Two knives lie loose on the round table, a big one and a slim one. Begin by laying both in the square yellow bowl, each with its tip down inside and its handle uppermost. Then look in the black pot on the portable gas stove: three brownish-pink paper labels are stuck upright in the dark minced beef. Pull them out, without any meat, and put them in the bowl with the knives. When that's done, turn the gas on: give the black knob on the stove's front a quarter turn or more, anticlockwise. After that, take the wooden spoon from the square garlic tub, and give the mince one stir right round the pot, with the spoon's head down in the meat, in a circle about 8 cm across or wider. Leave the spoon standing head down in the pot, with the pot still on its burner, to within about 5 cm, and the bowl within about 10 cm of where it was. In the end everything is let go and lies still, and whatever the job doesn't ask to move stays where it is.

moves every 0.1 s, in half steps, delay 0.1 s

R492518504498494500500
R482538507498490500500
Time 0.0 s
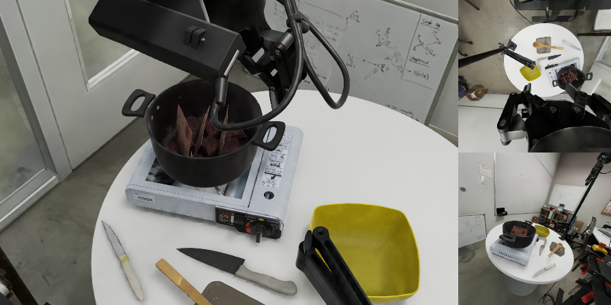C548 R503599360518598513421507560084e400534273

R463580516496476502500
R449616524494466502500
R433646531494456502492
R425662533494452502492
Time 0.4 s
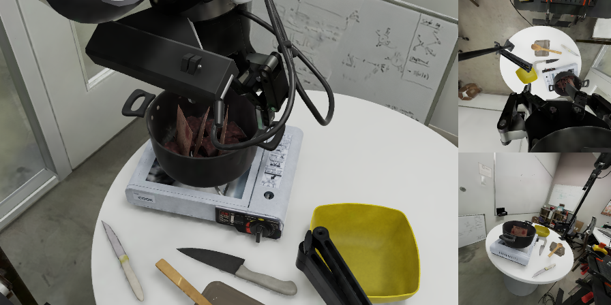C548 R496615363514598511412507547079e402533274

R423668535494448502489
R423668533494448502500
R423668533494448502492
R425668533494448502500
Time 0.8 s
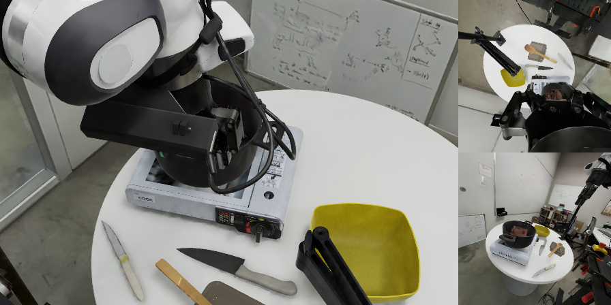C548 R485637368510599509404507526072e406532277

R425668535494448502493
R427668535494448502500
R429670535494450504493
R430672537492450504500
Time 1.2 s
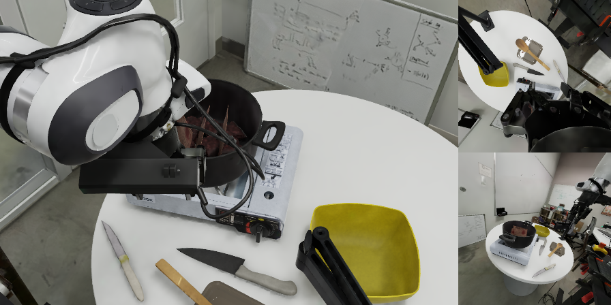C548 R473662372507600507400507501064e415531289

R432674537492450504494
R432676539492450504500
R432680539492452504494
R434682541492452504500
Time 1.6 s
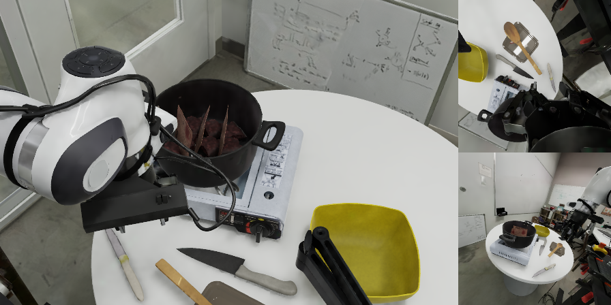C548 R462687376503600504403504476058e425535311

R442678543492456504493
R448674544494460504500
R468646539496470504500
R481620533498480502500
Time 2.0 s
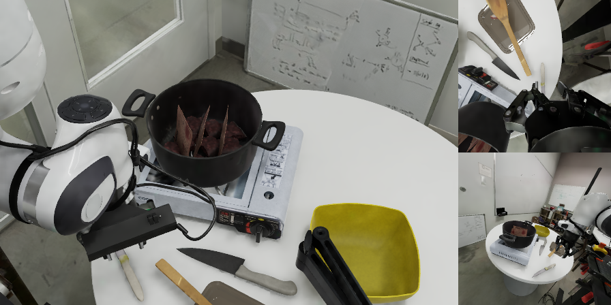C548 R451713380500600499410499456051e433547335

R497574526500488500500
R505538522502492498500
R507512518504494498500
R507500516
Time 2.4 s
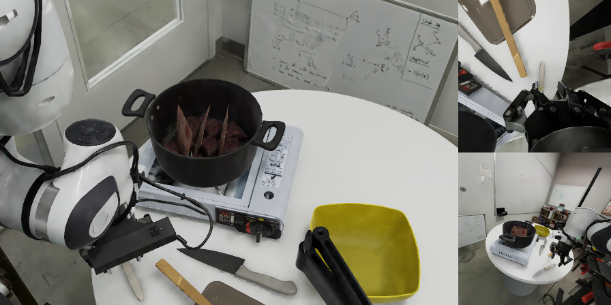C548 R450720381499600499412499453051e436554344

R507496512
R506496510
R504496506
R504498504
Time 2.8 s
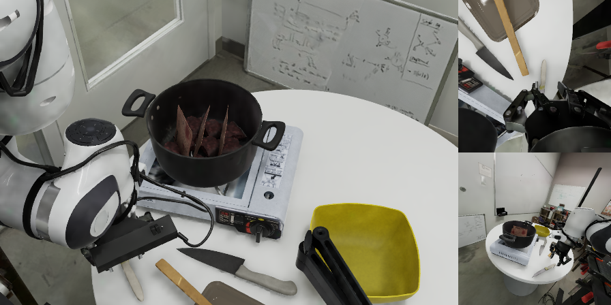C548 R451720382500600500412500452051e436554344

hold
hold
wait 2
R500524500498504500500
R500548504
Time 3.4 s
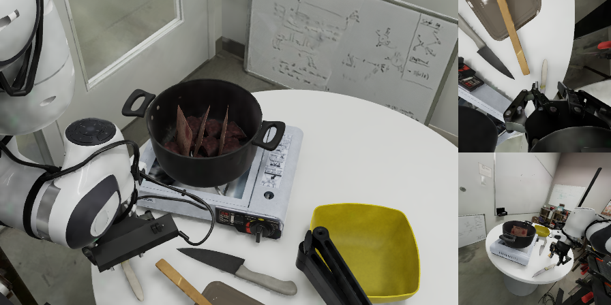C548 R451720383500600500413500451051e436555345

R500576504500506500500
R498598506500508500500
R498598504500508500500
R498588504498508500500
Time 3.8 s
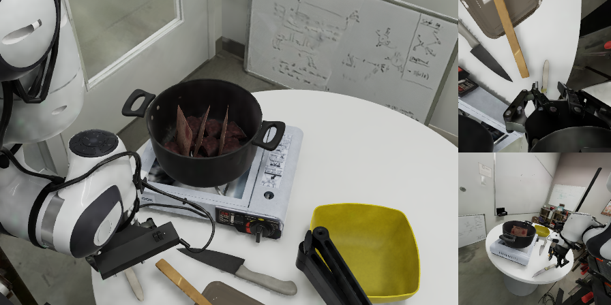C548 R451729383500600500413500451051e438562350

R498560506498508500500
R500536508500508500500
R498516508500508500500
R498506506500508500500
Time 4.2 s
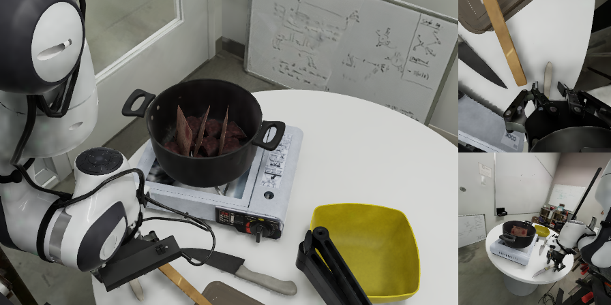C548 R452736383500600500413500451051e440569355

R496502504500508500460
R496502502500508500460
R496502500500506500460
R496500498500504500461
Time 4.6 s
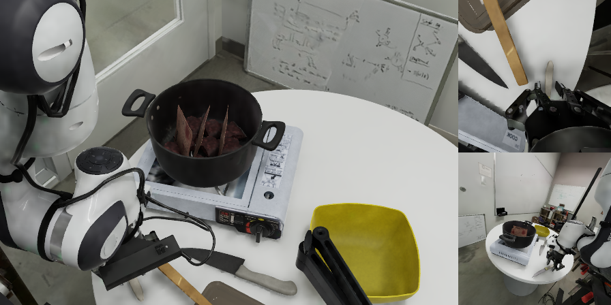C548 R451736384500600500412500453026e440569355

R498502496500504502470
R498500494498504502479
R498500494498504502482
R498500494498504502482
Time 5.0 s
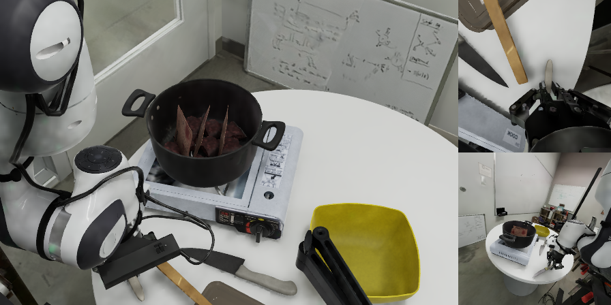C548 R451735384500600500412501453019e439569355

R498500494498504502482
R498500494
R498500494
R498500494
R498500494
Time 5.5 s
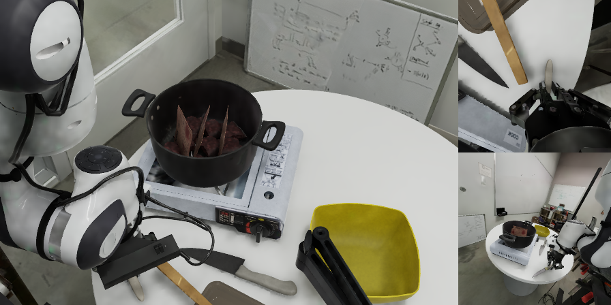C548 R451735384500600500411500454019e440568355

R498500494
R498500494
R498500494
R496500496
R496500496
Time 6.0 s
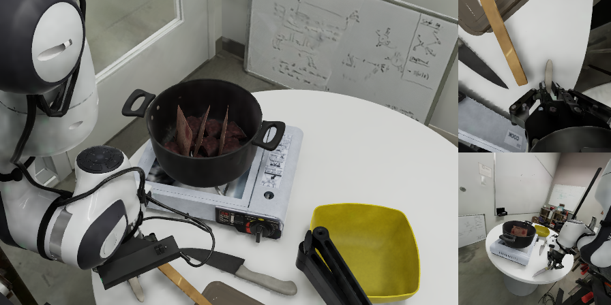C548 R451735383500600500411500455018e440568355

R496500498
hold
R498474498
R498450498
R523404487498512502490
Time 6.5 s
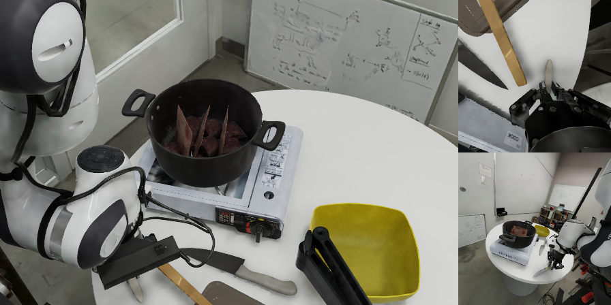C548 R451735382499600498411498455018e440566353

R551362482498524502490
R592342464494546504490
R622338449492562506490
R642350448488576507490
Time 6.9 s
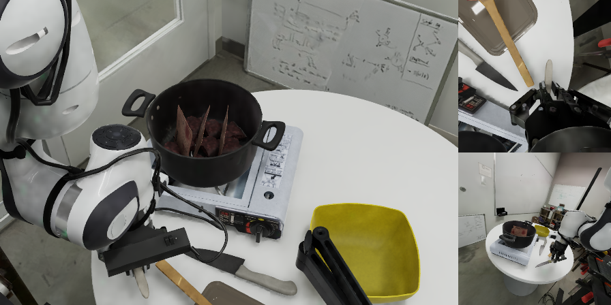C548 R464716376494600492403492476018e441553339

R650366457486586509490
R658388495484592509490
R664406535482596509490
R664432579480598509490
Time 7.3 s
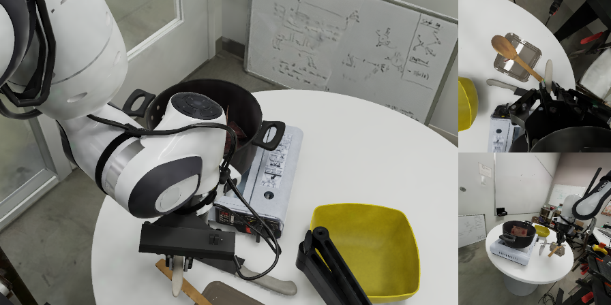C548 R483701371484598489402486517018e443546329

R665456607478598509490
R665482609476598509490
R667504599474598509490
R665522573472598509490
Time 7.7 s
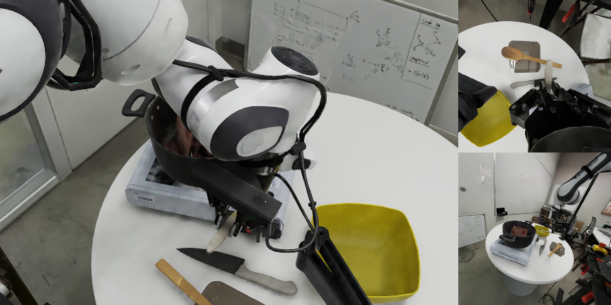C548 R503691384471595490424483563018e451552331

R664528551472598511490
R661530529472600511490
R659530517472600509490
R652534507472596509490
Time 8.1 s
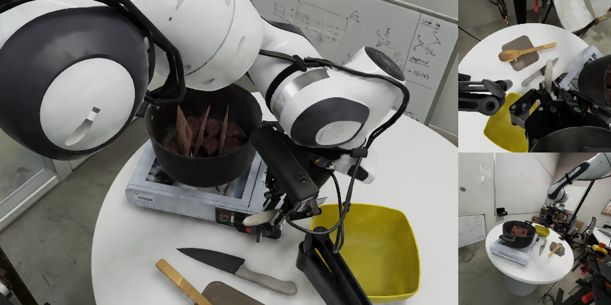C548 R522692388459591496466488593018e463567337

R644538506472590509490
R612548507478568505490
R587558510482548501490
R555548514486528499490
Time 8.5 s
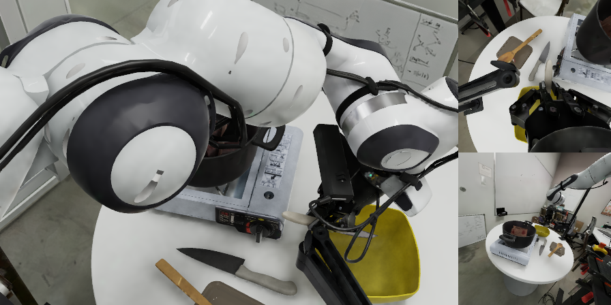C548 R538698386453588506505496600018e473581336

R535534516488514497490
R527518515492508494490
R523508511492506494490
R520504507494504494490
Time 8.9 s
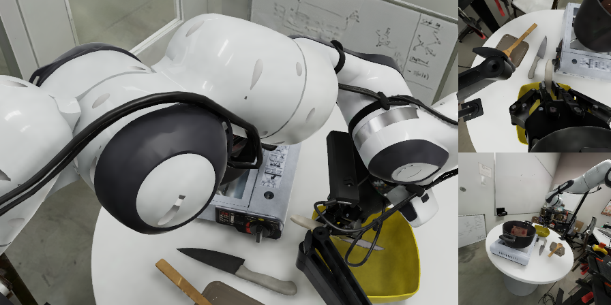C548 R540700387452588506508498600018e476586337

R518504505494504494490
R516506503494502494490
R512508499494500496490
R506506498
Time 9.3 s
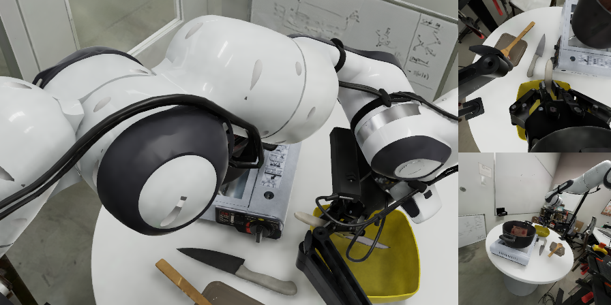C548 R542700388454589505510500599018e476588337

R502504498
hold
R500498496
R500496496
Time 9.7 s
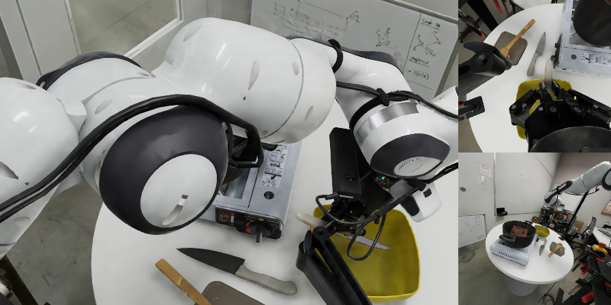C548 R542701388455589504510501599018e476589338

R500498496
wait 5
R498518498
R496536498
R496558498500496500490
R498574498
R502574504504494498490
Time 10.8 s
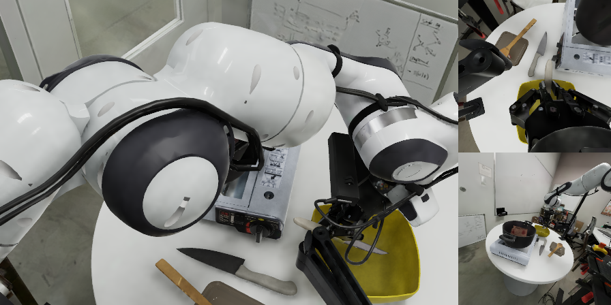C548 R541706387453588502510503599018e476591339

R506568508504494496490
R510546510506494496490
R513526511506496496490
R515512511506496496522
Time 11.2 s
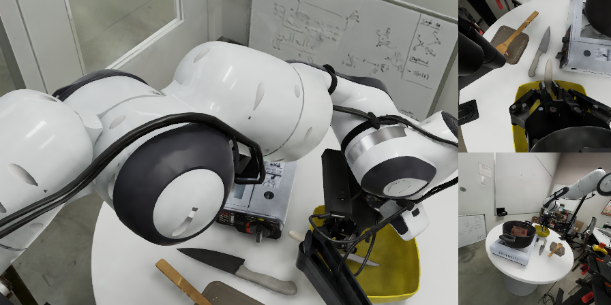C548 R540713387453588501509504600018e477596339

R514506509506498496522
R512506509506498496522
R510508508506498496514
R508508506506498498506
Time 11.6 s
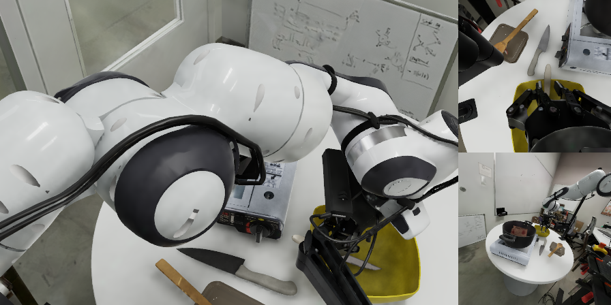C548 R541713388454589502508502600040e477596339

R504508502
R502506500
hold
hold
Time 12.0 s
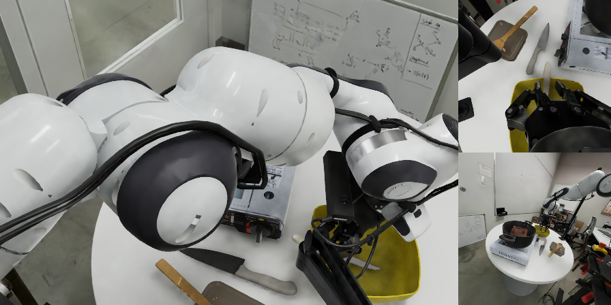C548 R542714388455589503508500600040e478596339

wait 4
R508476500
R516454501498502498500
R493432518496508490500
R463414534493516484500
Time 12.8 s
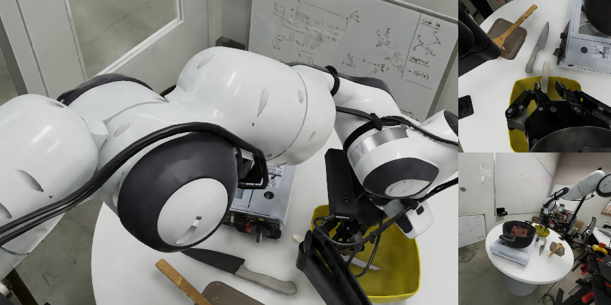C548 R544710390458591504508499600040e475592340

R410418546489528470505
R362426548484536463505
R334462497482542457507
R315496436482546455500
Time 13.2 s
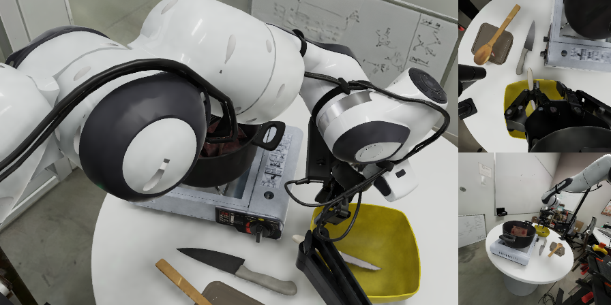C548 R538701405477597507519498598045e465580344

R315554354480548465505
R316610286477548473500
R348632282479540487500
R390614325484530493500
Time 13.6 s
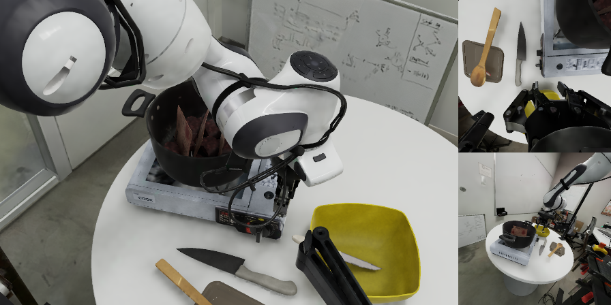C548 R519711393498600503535498594050e450566347

R444552402494520496500
R478508459500516498500
R491488486504512500500
R494486492504512500500
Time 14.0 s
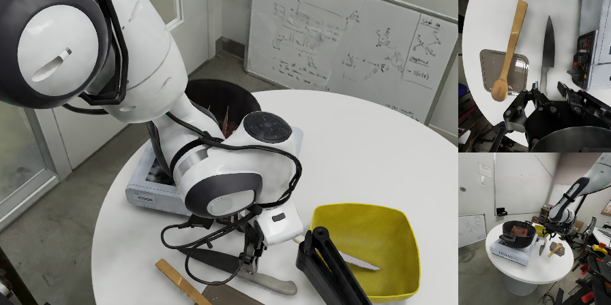C548 R513719382500600498538502592050e449566348

R492486492504512500500
R492486492504512500500
R490488490502508500500
R490490490
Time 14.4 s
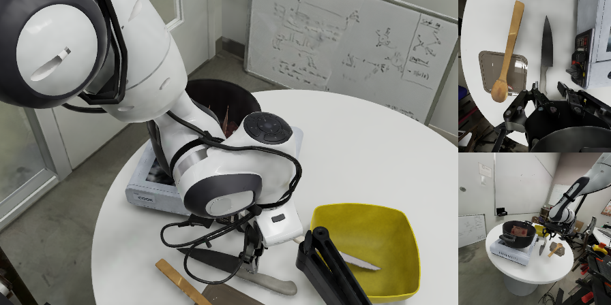C548 R512718382500600500542500591050e448565348

R492492492
R496496496
hold
hold
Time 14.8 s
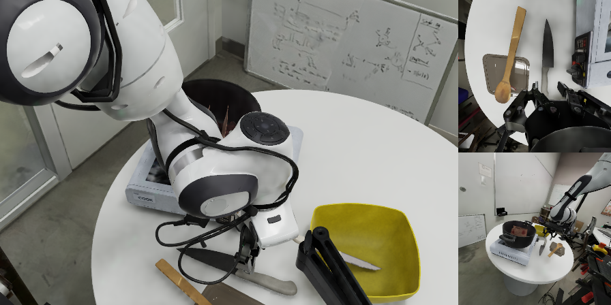C548 R511717381500600500543500590050e448563347

R504502498
R504502498
R504502500
R504504500
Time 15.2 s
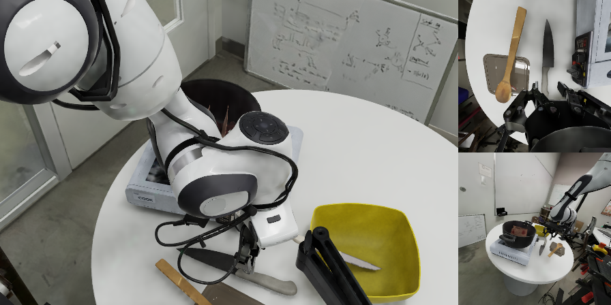C548 R511717381500600500543500590050e448564347

R502504500
R502504502
R502504502
R502504502
R502528502
R502550502
R502576502
R504594508
R506592510
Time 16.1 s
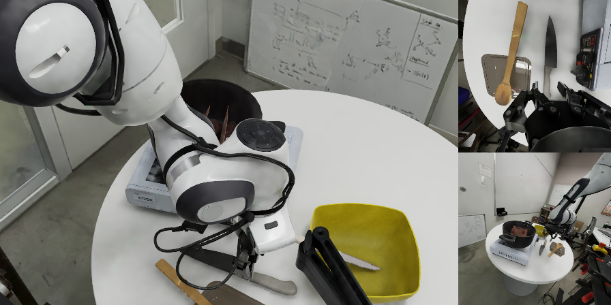C548 R510723380501600498544501590050e449568350

R511582512
R513554511
R513530513506498502500
R511514516506498504500
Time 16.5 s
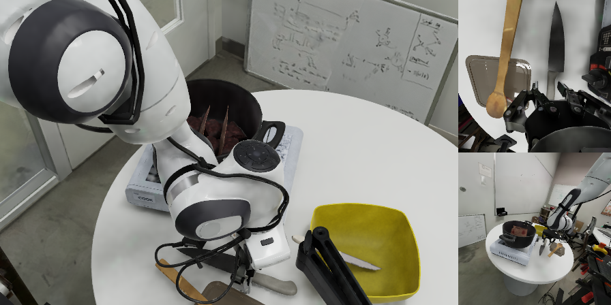C548 R511733379501600497544502590050e452574352

R509506516506498504500
R507504514506496504460
R503504512504496504460
R502504508504498504460
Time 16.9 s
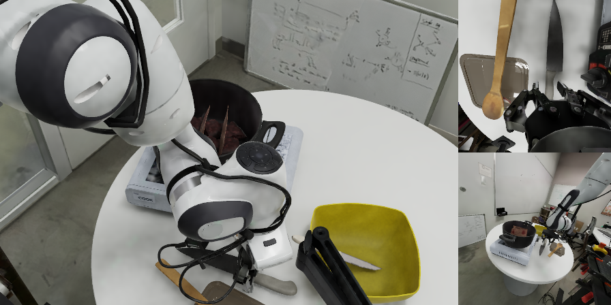C548 R512733380501600499543501590039e453575352

R502504506502498502461
R500504502500500502470
R496504500500500502478
R490508494498500502487
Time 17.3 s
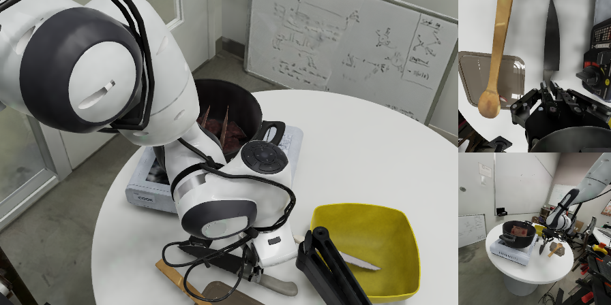C548 R513731382501600501543499590004e454575351

R488512493
R488512493
R488512493
R488512493
R488512493
R488512493
R488510493
R488510493
R488496493496500502540
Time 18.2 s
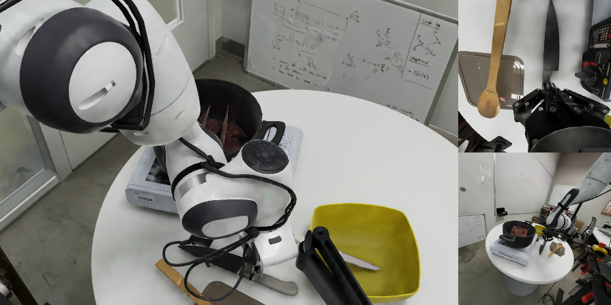C548 R513732382501600501543498590000e454575351

R488482493496500502540
R484482497496500502540
R482480501498502500539
R484478505498502498531
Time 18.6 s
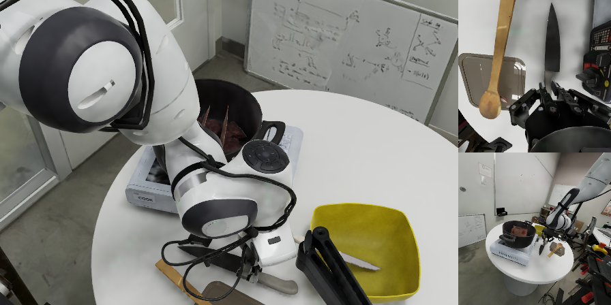C548 R511732382499600501543500590028e454575351

R486476507498502498523
R492484504498504498514
R496494502498504498506
R500500500
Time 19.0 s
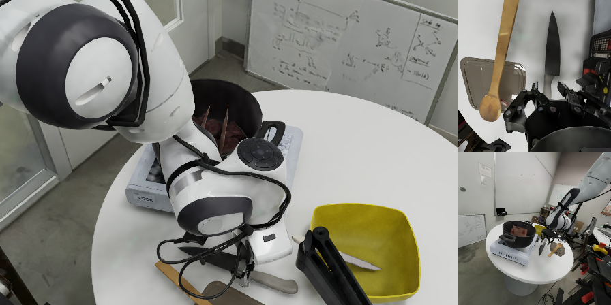C548 R509732383498600500542501591050e453575352

R504504500500506496500
R506502504500506496500
R510498508502504496500
R514492509502504494500
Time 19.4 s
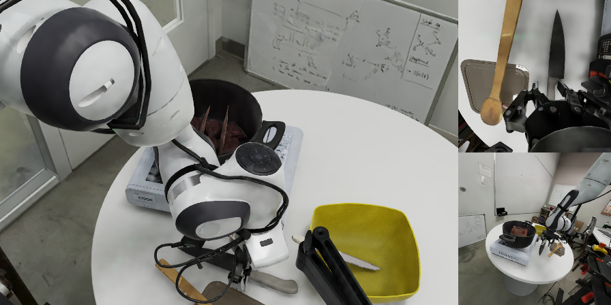C548 R508735381497600499542502591050e453576353

R515488511502504494500
R517486511502504494500
R517486511502504494500
R517486511502504494500
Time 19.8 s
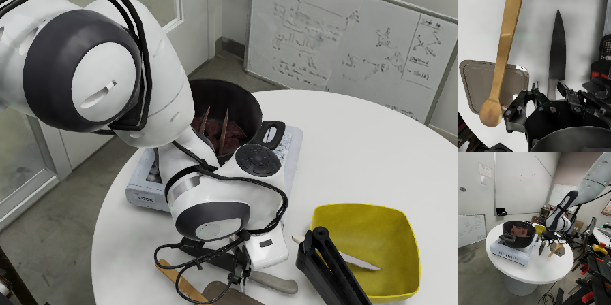C548 R508735382498600499542502591050e453577353

R512486509502504494500
R508488504
R502492500
R500492498
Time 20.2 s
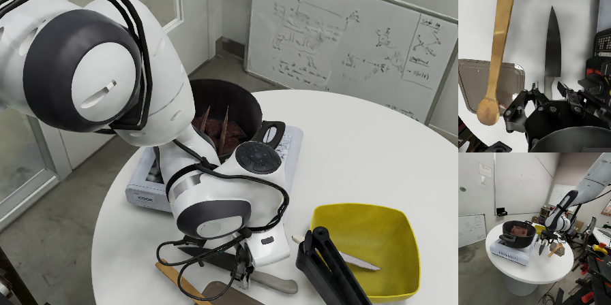C548 R510734383500600500544500590050e453577353

R498494498
R498494498
R498494496
R498494494
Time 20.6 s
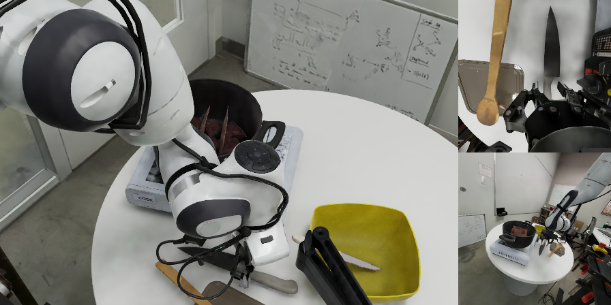C548 R510734384500600500544500590050e453576353

R498496494
R496498494
R496498494
R496498496
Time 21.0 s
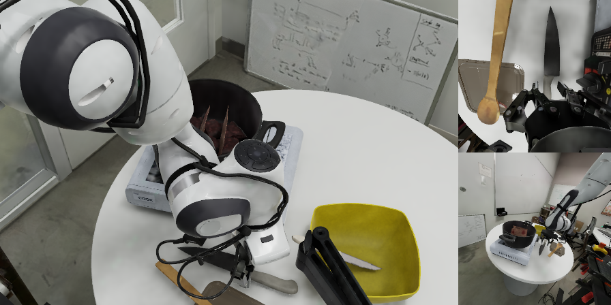C548 R510734383500600500544500590050e453576353

hold
hold
hold
hold
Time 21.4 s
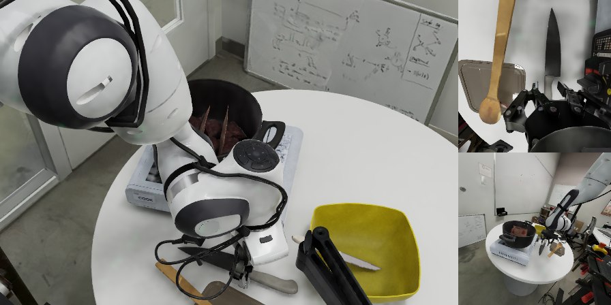C548 R509733383500600500543500590050e453576353

hold
R502506500
R502510502
R502510502
R502510502
R502510502500500502460
R502508502500500502460
R502508502500500502460
R502508502500500502461
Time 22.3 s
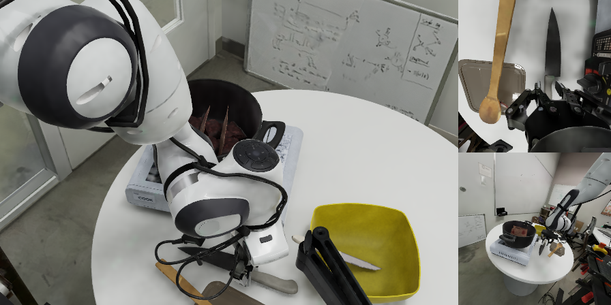C548 R509733383500600500543500590030e453576353

R502508502500502502470
R502508502500502502475
R502508502500502502475
R502508502500500500475
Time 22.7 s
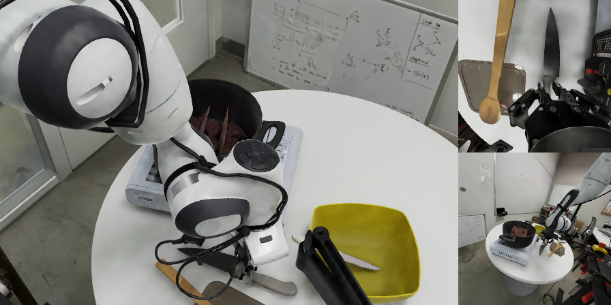C548 R509733383500600500544500590025e453576353

R502508502
R502508502
R502508502
R502508502
R502508502
R502508502
R502508502
R502484502
R502460502
R504406502
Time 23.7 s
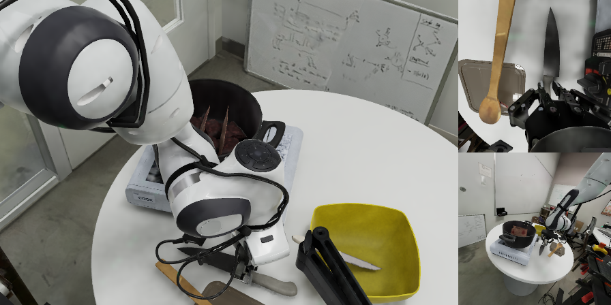C548 R510733383500600499543501590025e452573352

R504352502
R508304504502498498490
R506274502502498498490
R516272497502496494490
